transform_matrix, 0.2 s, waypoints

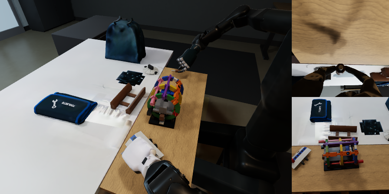R 452 -283 45, 64 17 -75, -22 98 4, 15, tips 9 94 175, 10 131 186, -6 89 119, -24 94 123, -44 99 121. L 422 300 63, -4 -46 -89, 88 -43 18, 28, tips -14 100 176, -12 152 179, 3 103 116, 23 104 115, 41 111 118. Camera 312 608 570, 28 -72 -63, -93 -36 0
right matrix: -0.737 -0.215 0.641 0.452 -0.134 0.976 0.174 -0.283 -0.663 0.042 -0.747 0.045; gripper: 0.015; thumb: 0.009 0.094 0.175; index: 0.010 0.131 0.186; middle: -0.006 0.089 0.119; ring: -0.024 0.094 0.123; little: -0.044 0.099 0.121
left matrix: 0.468 0.883 -0.040 0.422 0.776 -0.432 -0.459 0.300 -0.423 0.183 -0.888 0.063; gripper: 0.028; thumb: -0.014 0.100 0.176; index: -0.012 0.152 0.179; middle: 0.003 0.103 0.116; ring: 0.023 0.104 0.115; little: 0.041 0.111 0.118

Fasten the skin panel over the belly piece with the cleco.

right matrix: -0.768 -0.187 0.612 0.445 -0.087 0.978 0.189 -0.270 -0.634 0.092 -0.768 0.070; gripper: 0.000
left matrix: 0.460 0.887 -0.050 0.421 0.777 -0.429 -0.461 0.296 -0.430 0.173 -0.886 0.056; gripper: 0.025
